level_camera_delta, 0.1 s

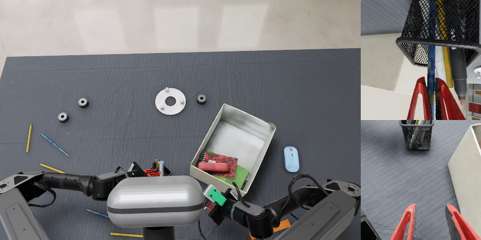R 96 1030 185, -50 76 41, 62 -1 79, 30. L -94 1073 295, 62 68 39, -65 16 75, 6. Camera 1208, 0 90 43, 100 0 0

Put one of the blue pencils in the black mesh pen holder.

R500500500500500500501 L496504502500499501515
